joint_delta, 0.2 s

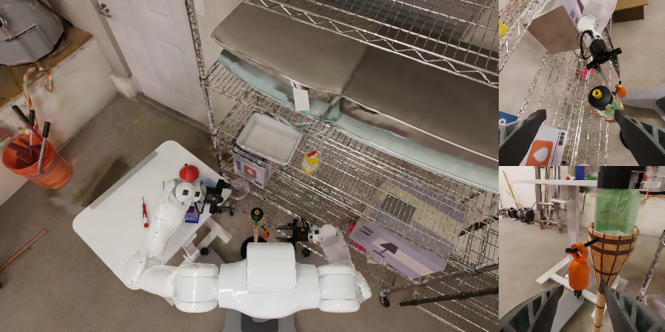R joints -87 -61 68 -61 10 -29 68, 306 -82 -129, 10 94 -32, 99 -10 1, 44. L joints 75 -40 -75 -105 -7 -10 -76, 381 126 128, 7 -78 -62, -83 30 -47, 79. Camera -100 42 1297, 49 1 -87, 1 -100 -1

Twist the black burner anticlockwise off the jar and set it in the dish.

R500501497500502500498499 L377487621553511466460499
